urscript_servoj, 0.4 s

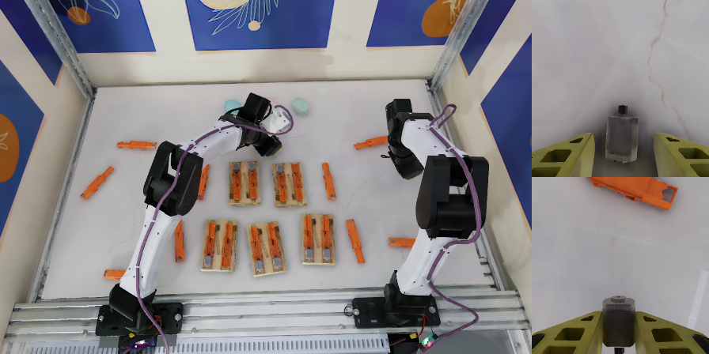R joints -3 106 76 -52 24 71, 363 -399 69, 10 -41 -91, -97 -25 1, 19. L joints -31 141 114 -27 9 25, 510 -25 16, 40 -41 -82, -81 -57 -11, 35. Camera -178 -4 954, 51 0 -86, -3 -100 -2
servoj([-0.0593, 1.8474, 1.3253, -0.9027, 0.4231, 1.2341]) # right
rq_move(203) # right
servoj([-0.5327, 2.4691, 1.9815, -0.4792, 0.1621, 0.4281]) # left
rq_move(158) # left

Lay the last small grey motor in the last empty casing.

rq_move(239) # right
servoj([-0.5310, 2.4754, 1.9836, -0.4721, 0.1654, 0.4350]) # left
rq_move(157) # left
